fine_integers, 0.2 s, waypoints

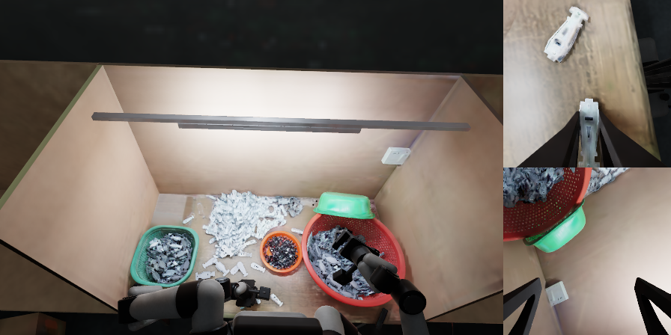R 277 -264 418, 77 1 -64, 33 85 41, 89. L 186 28 20, -11 -48 -87, -98 19 2, 17. Camera -91 66 1234, 63 -1 -77, 1 -100 2
27733,-26359,41792,6175,22023,3014,8899,18607,2762,1991,17236,-20795,4261,1714

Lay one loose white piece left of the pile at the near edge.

27733,-26360,41792,6175,22023,3014,8899,19019,2197,1868,17173,-20817,4572,0
